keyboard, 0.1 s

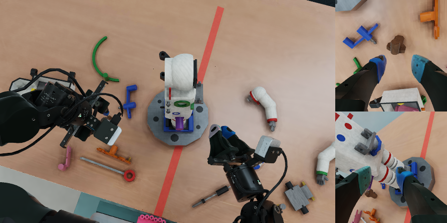R 111 750 206, -33 18 93, 68 73 11, 30. L -160 818 248, 26 96 11, -54 24 -80, 31. Camera 912, 0 95 31, 100 0 0

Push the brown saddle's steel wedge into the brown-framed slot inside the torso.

L> x1
